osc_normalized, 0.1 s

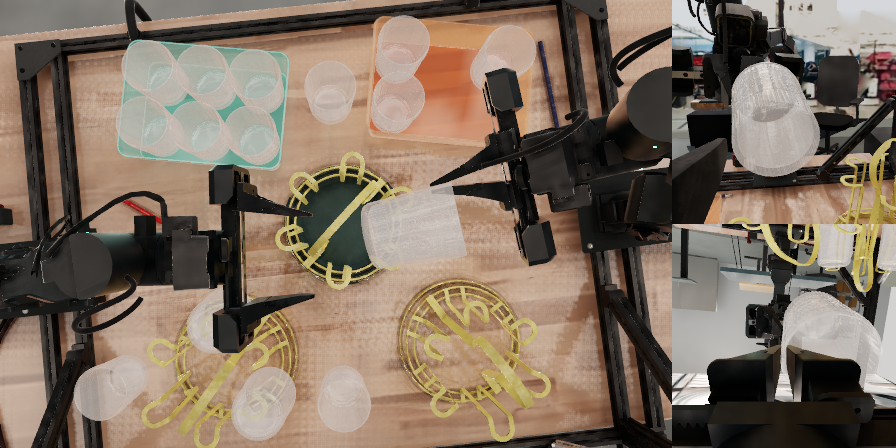R 47 -109 315, -10 96 -26, -99 -13 -9, 3. L -8 41 310, -9 -99 11, -100 8 -4, 79. Camera 0 9 799, 4 -1 -100, -11 -99 1

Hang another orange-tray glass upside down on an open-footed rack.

[-0.007, 0.012, 0.007, 0.044, 0.024, -0.020, 1.00, 0.004, -0.018, 0.017, -0.038, 0.005, 0.006, -1.00]
